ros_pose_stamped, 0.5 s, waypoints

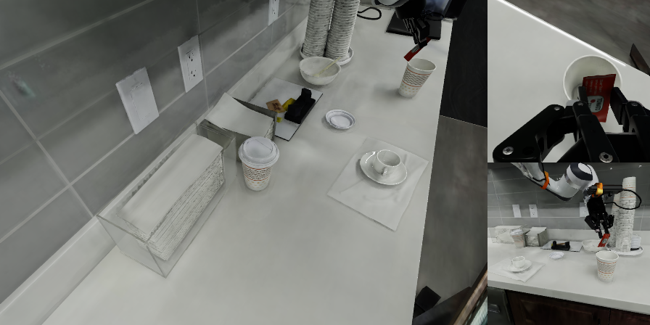R 585 -393 190, -38 -46 -80, -77 64 0, 28. Camera 271 601 576, 51 -43 -74, -64 -77 1
pose: {position: {x: 0.5848, y: -0.3929, z: 0.1896}, orientation: {x: 0.404, y: -0.858, z: 0.133, w: 0.287}}
gripper: {position: 0.0276}

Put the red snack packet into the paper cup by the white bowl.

pose: {position: {x: 0.5571, y: -0.4179, z: 0.1866}, orientation: {x: 0.404, y: -0.857, z: 0.139, w: 0.289}}
gripper: {position: 0.0002}
